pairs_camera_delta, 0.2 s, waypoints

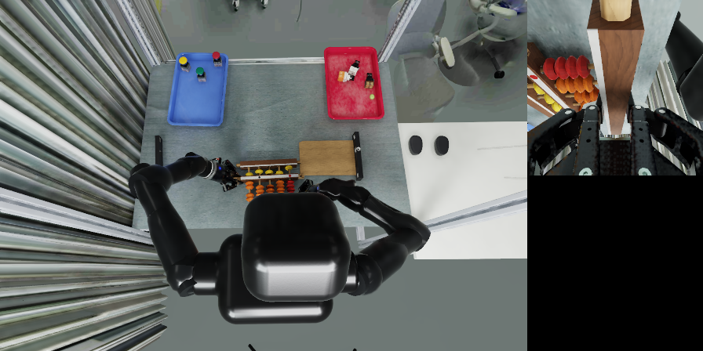R 123 100 1167, -54 26 80, -4 94 -33, 27. L -99 19 1273, 64 24 73, -7 -93 37, 21. Camera 1247, -2 -30 -96

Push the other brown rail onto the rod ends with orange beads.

R: position x=-27 y=+18 z=-7 rotation rx=-0.1 ry=-0.8 rz=-2.5 grip=-27 | L: grip=-21
